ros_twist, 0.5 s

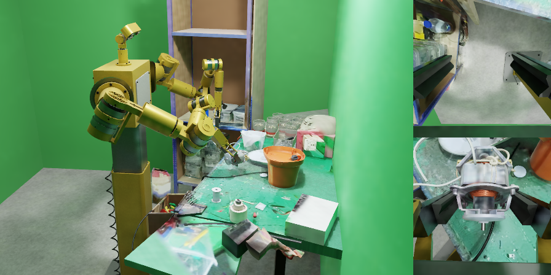R 458 49 85, 48 38 -79, 61 -79 0, 69. L 344 486 100, -2 1 -100, -2 -100 -1, 91. Camera 508 -1777 859, -10 93 -34, 99 10 0

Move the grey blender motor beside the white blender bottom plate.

right_twist: {linear: {x: -0.038, y: 0.193, z: -0.042}, angular: {x: -0.01, y: -0.01, z: 0.24}}
right_gripper: {position: 0.028}
left_twist: {linear: {x: 0.000, y: 0.000, z: 0.000}, angular: {x: 0.00, y: 0.00, z: 0.00}}
left_gripper: {position: 0.091}
